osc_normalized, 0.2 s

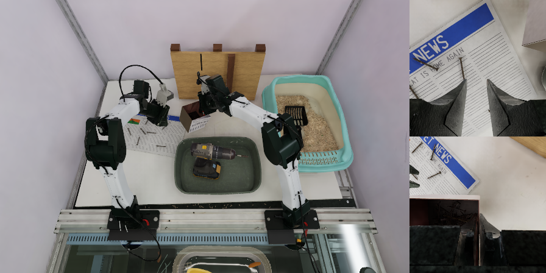R 456 44 122, 52 56 -65, 55 -80 -25, 3. L 429 217 70, 34 -48 -81, -68 -72 14, 28. Camera -177 -3 949, 51 3 -86, 0 -100 -3

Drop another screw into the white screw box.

[0.000, 0.000, 0.000, 0.000, 0.000, 0.000, 1.00, 0.003, 0.017, -0.091, 0.044, -0.016, 0.038, 0.34]
